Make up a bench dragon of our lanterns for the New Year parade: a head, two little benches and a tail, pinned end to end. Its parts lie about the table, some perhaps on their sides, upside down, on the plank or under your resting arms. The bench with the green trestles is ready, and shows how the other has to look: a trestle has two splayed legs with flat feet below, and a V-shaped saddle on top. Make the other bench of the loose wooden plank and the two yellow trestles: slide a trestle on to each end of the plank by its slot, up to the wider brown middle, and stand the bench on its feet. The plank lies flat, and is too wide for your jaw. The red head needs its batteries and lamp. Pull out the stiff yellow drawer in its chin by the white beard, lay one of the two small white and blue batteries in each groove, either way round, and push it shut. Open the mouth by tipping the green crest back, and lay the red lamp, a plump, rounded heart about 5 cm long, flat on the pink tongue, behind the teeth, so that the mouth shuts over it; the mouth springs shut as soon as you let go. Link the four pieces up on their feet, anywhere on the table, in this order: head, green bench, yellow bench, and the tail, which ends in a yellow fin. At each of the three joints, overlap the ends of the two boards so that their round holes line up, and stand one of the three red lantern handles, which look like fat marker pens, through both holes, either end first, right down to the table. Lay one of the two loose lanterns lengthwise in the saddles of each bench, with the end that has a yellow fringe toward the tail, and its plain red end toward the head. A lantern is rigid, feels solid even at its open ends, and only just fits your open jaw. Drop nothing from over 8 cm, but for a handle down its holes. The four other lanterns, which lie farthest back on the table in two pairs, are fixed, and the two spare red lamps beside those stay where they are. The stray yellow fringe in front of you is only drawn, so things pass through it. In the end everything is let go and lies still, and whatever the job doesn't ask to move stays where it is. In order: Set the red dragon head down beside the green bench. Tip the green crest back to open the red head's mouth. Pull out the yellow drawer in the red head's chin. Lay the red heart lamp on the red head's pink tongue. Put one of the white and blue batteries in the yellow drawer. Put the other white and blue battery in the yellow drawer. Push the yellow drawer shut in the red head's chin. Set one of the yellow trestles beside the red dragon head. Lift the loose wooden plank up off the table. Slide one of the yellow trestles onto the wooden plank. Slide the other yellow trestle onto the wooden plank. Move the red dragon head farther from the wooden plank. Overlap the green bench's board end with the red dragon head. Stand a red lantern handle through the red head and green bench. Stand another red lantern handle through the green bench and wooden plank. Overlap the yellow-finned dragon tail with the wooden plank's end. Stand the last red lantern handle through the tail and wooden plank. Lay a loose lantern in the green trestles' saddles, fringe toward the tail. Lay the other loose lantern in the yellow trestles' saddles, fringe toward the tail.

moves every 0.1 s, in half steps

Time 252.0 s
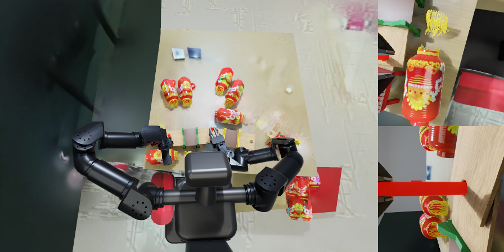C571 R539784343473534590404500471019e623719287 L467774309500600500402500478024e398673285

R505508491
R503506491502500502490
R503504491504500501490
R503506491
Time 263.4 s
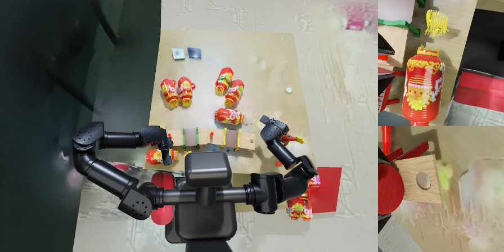C571 R658793334553585498558465574059e632726261 L467774309500600500402500478024e398673285

R469512495499474496490e508498476
R434528482497454496490e513496457
R402538467494442499490e516494445
R386540455494442501490e516490445
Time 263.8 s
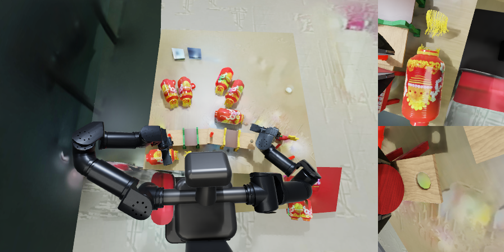C571 R643797332553584516530464588059e634725254 L467774309500600500402500478024e398673285

R389534453497450505490e513490453
R423522462497468507490e509490468
R468510479497486505490e506494485
R495502493
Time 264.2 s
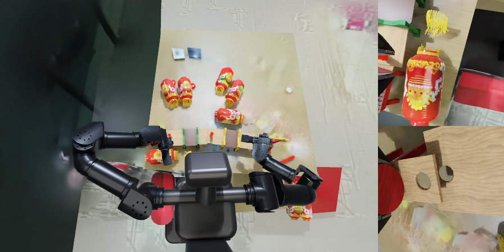C571 R630800326546585524514466593059e636723249 L467774309500600500402500478024e398673285

hold
hold
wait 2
R488506502
R478514503
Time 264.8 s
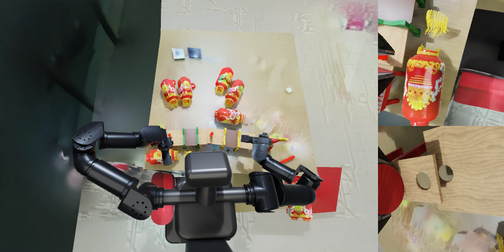C571 R630800326546585525513466593059e635724249 L467774309500600500402500478024e398673285

R472520502
R482510503
R490512502
R492516503
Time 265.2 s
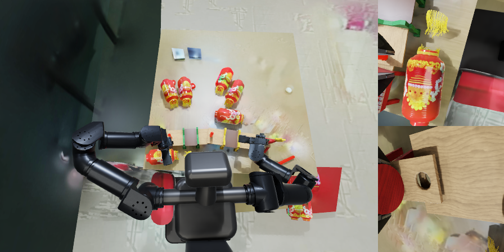C571 R626804326546585524513467593059e633727249 L467774309500600500402500478024e398673285

R492512501
R496504503
hold
hold
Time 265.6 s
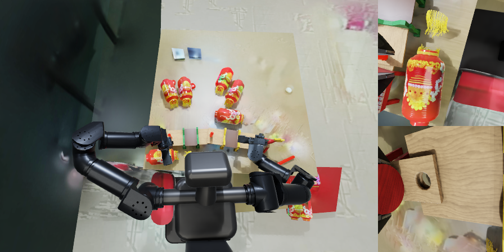C571 R626805326546585524513466593059e632728249 L467774309500600500402500478024e398673285

R498502500500498500514
R498502500500498500514
R500502498500500500512
hold
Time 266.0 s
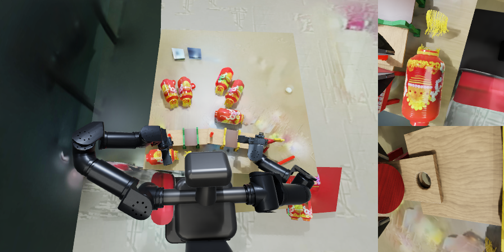C571 R626805327546585525513466593071e632728249 L467774309500600500402500478024e398673285

hold
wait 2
R485472492
R469444483
R474414490
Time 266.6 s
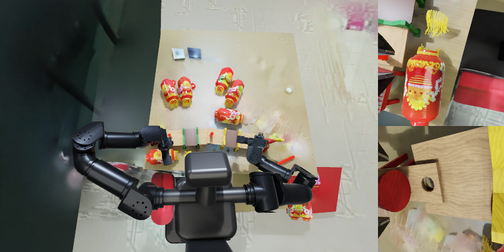C571 R622797324546586524513467593072e634726250 L467774309500600500402500478024e398673285

R488394498
R499428506
R501474508
R500496502
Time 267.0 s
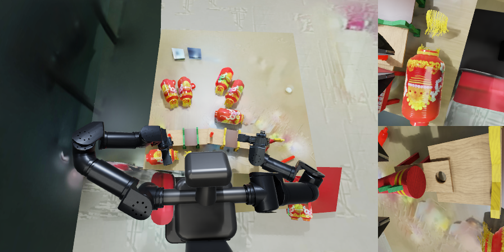C571 R621786324546585524513466593072e637720251 L467774309500600500402500478024e398673285

hold
R509496492506510501500
R516492485511520504500
R515496479511520504500
R515494479513520504500
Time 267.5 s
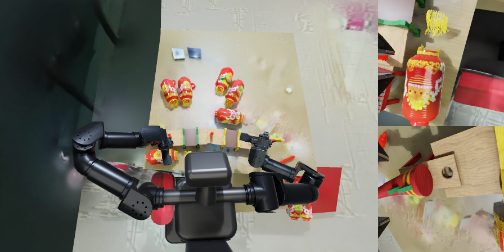C571 R624785321547584526525459588072e637721250 L467774309500600500402500478024e398673285

R515496477511522506500e489520469
R513496480511520504500e486526466
R516500473511522504500
R520500473511524504500
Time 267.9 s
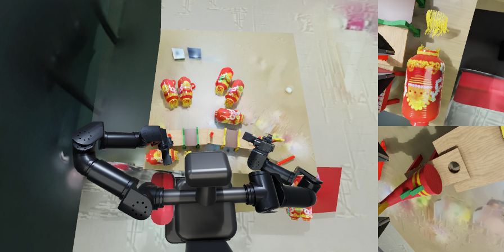C571 R627783318548584526538453580072e635724245 L467774309500600500402500478024e398673285

R517498479511522504500e483524468
R517500479511522504492e472534454
R520504473511524506492
R515504477509516505495
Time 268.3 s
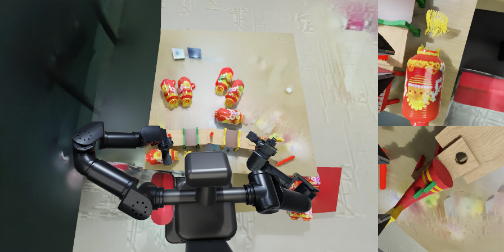C571 R630783314550583526551448568065e631729239 L467774309500600500402500478024e398673285

R513500482511516502500e471528460
R517500477513522504500e460536454
R516504473511522506500
R518502475511522504495
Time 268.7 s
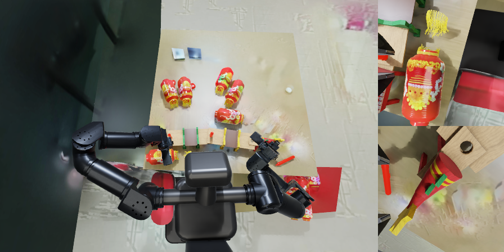C571 R633782310551582526561444556065e626734231 L467774309500600500402500478024e398673285

R519500477513524504495e453532461
R513504482509518505500e454530463
R513506480511518504500
R517502477515522506500
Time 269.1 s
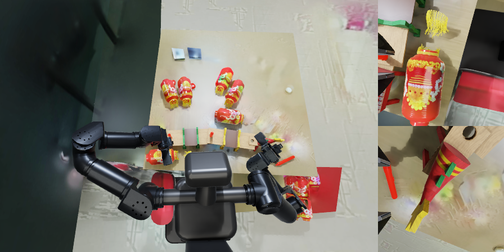C571 R637782307553581526570441540060e617740225 L467774309500600500402500478024e398673285

R515504477513520506500e453524469
R517506479513520504500e445526470
R516510475515524506500
R513508480513522506500
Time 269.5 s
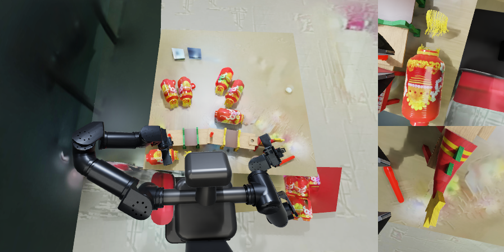C571 R640784303554580526577440523060e607744220 L467774309500600500402500478024e398673285

R513508480513520506500e434526480
R517512481515522506500e414532479
R511512480511518504500
R510510484511518504500
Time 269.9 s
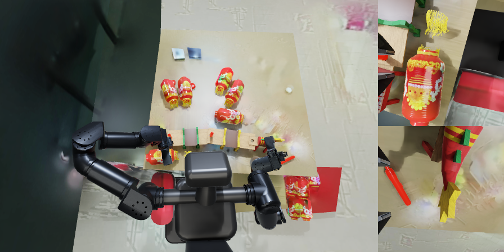C571 R643786299556579526580441507060e595749217 L467774309500600500402500478024e398673285

R512514486515522506500e429520499
R512514486515520506500e427520499
R510518486515520506492
R514516486517522503492
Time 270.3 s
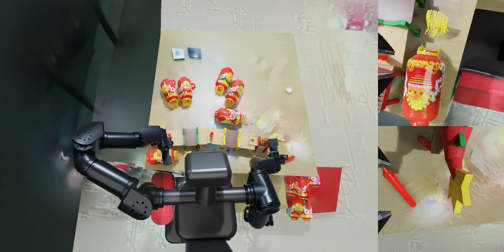C571 R645789297557578526582443492057e584752217 L467774309500600500402500478024e398673285

R507512491513516504495
R507514491513516504500e476504504
R511518490517520503500e493500497
R512516486515520504500
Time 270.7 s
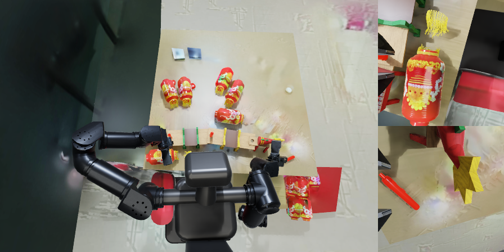C571 R647793295558577528581448473053e577752217 L467774309500600500402500478024e398673285

R514518484513520504500
R512522484515522504500
R514516484513520504500
R515516481513520504500
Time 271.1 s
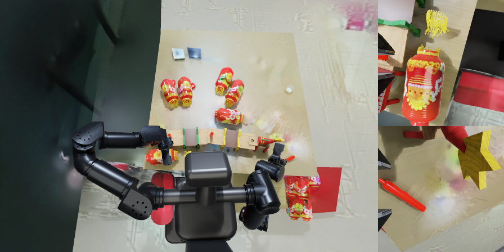C571 R648798294558576528579456457053e578751214 L467774309500600500402500478024e398673285

R516520485517522503500
R516514483510516500500
R515518481508516501500
R510524488515520504500
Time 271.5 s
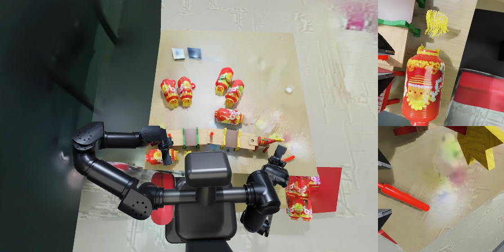C571 R649801293560575529573463442053e579749211 L467774309500600500402500478024e398673285

R513524482513520504500
R513526482513520504492
R510528484515520504492
R508522485509514503494
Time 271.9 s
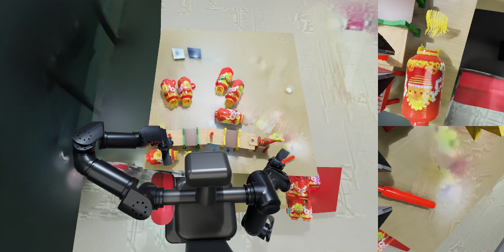C571 R651806291562574528565472430046e580747207 L467774309500600500402500478024e398673285

R508520485509514503500
R507520491513516504500e508490485
R506524487511514504500
R506520489509512503500
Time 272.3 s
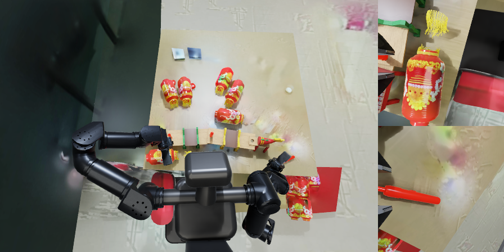C571 R653810290563573528558480421044e580746205 L467774309500600500402500478024e398673285

R503518491509512503500
R503516491509510503500e512492488
R501516492507510503500e514490488
R505514491504508501500
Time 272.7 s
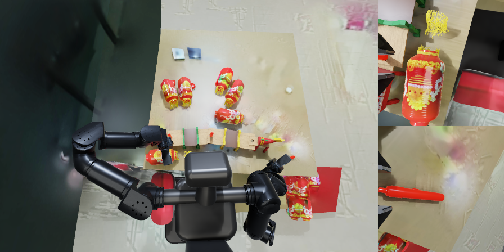C571 R653813289564572528552486416044e581745203 L467774309500600500402500478024e398673285

R503514495506506501500
R501512496506506501500e517492491
R499510496504506501500e526486488
R503508493502504502500
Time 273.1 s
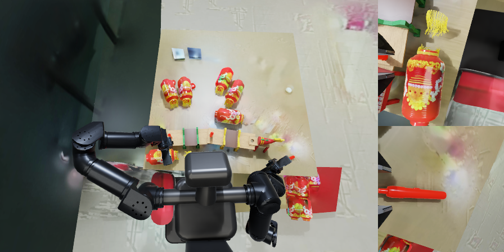C571 R653814288564572528548491413044e584744202 L467774309500600500402500478024e398673285

R503508495502504502500
R503508495504506501500e523490492
R504506497504506501500e531486489
R503508493500502500500
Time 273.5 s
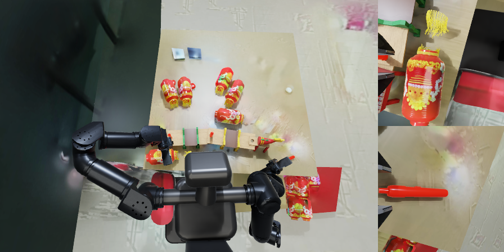C571 R654816288564572528545494411044e587742201 L467774309500600500402500478024e398673285

R501506496502502500500
R501506496504504501500e525488492
R501508496e533484491
R505508493500502500500
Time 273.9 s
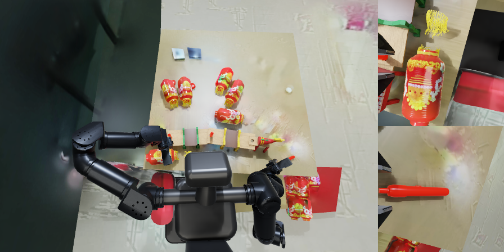C571 R654817288564571528543497410044e591740200 L467774309500600500402500478024e398673285

R501506496502504500500
R502506498504504499500e526488496
R500508498504504501500e536484496
R503508493500502500500
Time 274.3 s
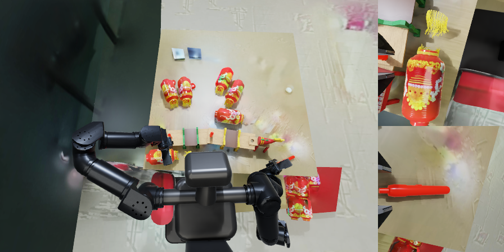C571 R654818287565571528540499408044e594739200 L467774309500600500402500478024e398673285

R501506496
hold
Re516492497
Re516492497
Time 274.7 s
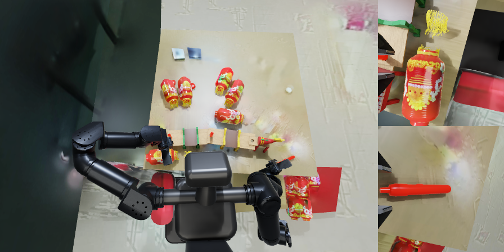C571 R654818287565571528540500408044e595738200 L467774309500600500402500478024e398673285

hold
hold
hold
hold
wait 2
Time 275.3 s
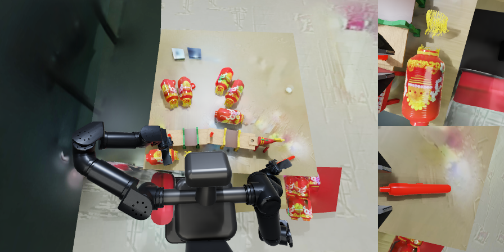C571 R654819287565571527540499408044e596738200 L467774309500600500402500478024e398673285

hold
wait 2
R509508503
R515518506
R518520511
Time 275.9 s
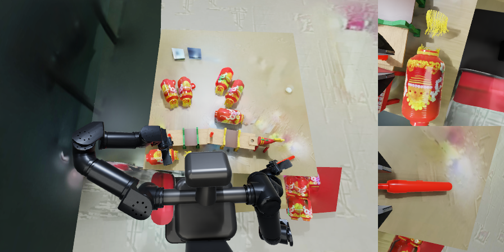C571 R656821287565571527539498408044e597738201 L467774309500600500402500478024e398673285

R516518514504500499500e525502516
R510510511e526496512
R508510509
R511512508
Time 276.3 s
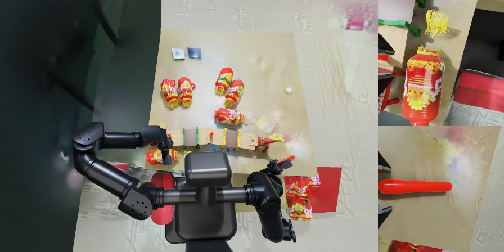C571 R659824288565571527539499408044e601739203 L467774309500600500402500478024e398673285

R512512510
R510510513
R510510511
R510508511e516500512
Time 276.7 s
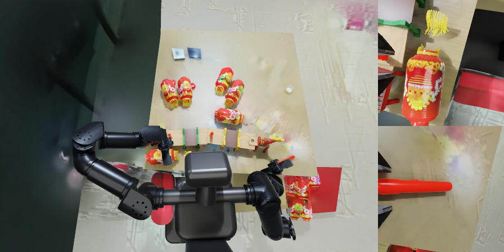C571 R661826289565571527539500408044e602740206 L467774309500600500402500478024e398673285

R508506509e518498511
R506504509
R503502506
R501500506
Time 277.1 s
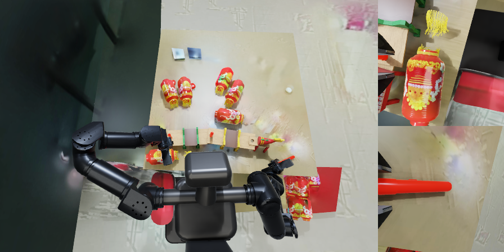C571 R662827289565571527539499408044e604740207 L467774309500600500402500478024e398673285

R499500506500500500460
R499498506500500500460
R499498506502498500468
R499500504502498500481
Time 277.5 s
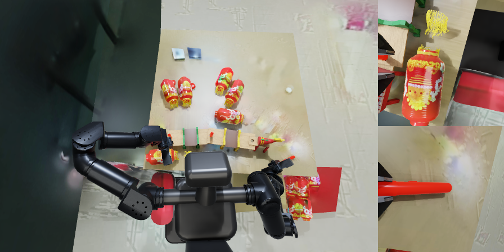C571 R662827290565570528540500408019e604740207 L467774309500600500402500478024e398673285

R500500502500500500481
R500500502500500500481
R498480502
R500460502
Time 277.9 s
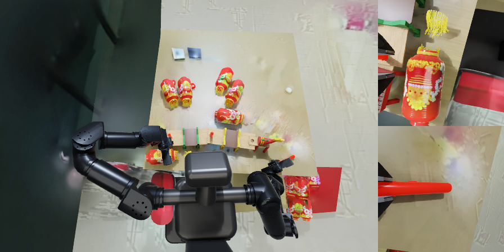C571 R661825290565571528540500408019e604739206 L467774309500600500402500478024e398673285

R504468499
R504488497
R499500496
hold
R504496499500498498490e502498498
